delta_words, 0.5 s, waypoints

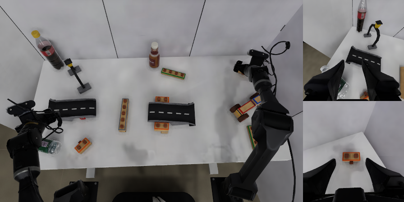R 483 788 556, 27 73 63, 93 -2 -38, 85. L -415 670 266, -29 68 67, 91 -1 41, 47. Camera 852, 0 90 43, 100 0 0

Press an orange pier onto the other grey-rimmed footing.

R left 1 down 1 tipaway 2 cw 1 tipleft 1 open 1 L right 0 tipaway 0 open 1
